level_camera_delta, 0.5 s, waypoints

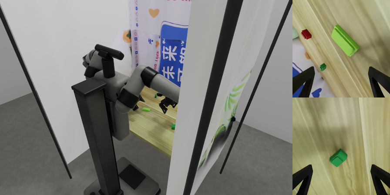R 162 776 985, 6 99 11, 79 -12 61, 84. L -49 846 1143, 64 71 29, -72 69 -9, 78. Camera 912, 0 56 83, 100 0 0

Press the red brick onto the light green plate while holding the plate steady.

R488522563523537502488 L504500502500500499483
